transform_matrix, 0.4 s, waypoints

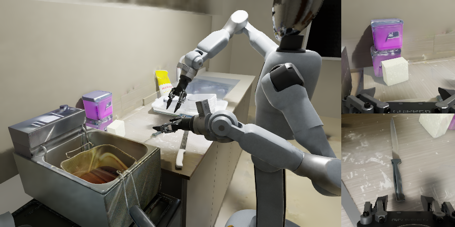R 507 79 252, 23 50 -84, 95 -32 8, 55. L 423 345 292, 93 -24 -27, -25 -97 -3, 102. Camera 10 1097 685, 41 -83 -37, -90 -44 0
right matrix: 0.226 0.946 0.234 0.507 0.808 -0.316 0.497 0.079 0.544 0.077 -0.836 0.252; gripper: 0.055
left matrix: 0.257 -0.253 0.933 0.423 -0.093 -0.967 -0.237 0.345 0.962 -0.026 -0.272 0.292; gripper: 0.102

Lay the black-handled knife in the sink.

right matrix: 0.145 0.969 0.201 0.524 0.827 -0.230 0.513 0.135 0.543 0.091 -0.835 0.183; gripper: 0.054
